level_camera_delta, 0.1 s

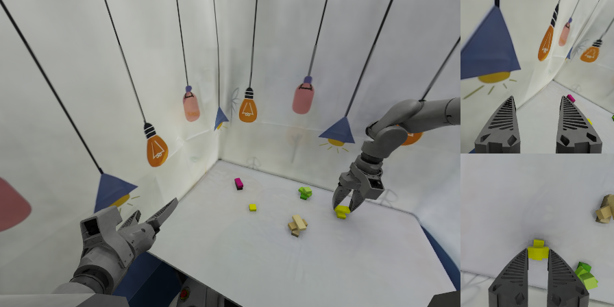R 463 549 433, -1 100 0, -97 -1 24, 52. L -235 417 328, 0 38 93, 95 -30 12, 119. Base. Camera 588, 0 55 84, 100 1 0

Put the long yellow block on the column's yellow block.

R500502501500500500523 L500500500 B500500500
